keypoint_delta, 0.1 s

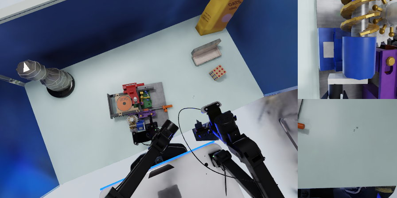R 253 772 34, -16 88 44, 94 0 35, 86. L -1 908 -7, -30 91 30, -16 -36 92, 12. Camera 968, 0 99 15, 100 0 0

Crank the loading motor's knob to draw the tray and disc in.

R500500500496500498504500501 L501512506502505485498496507
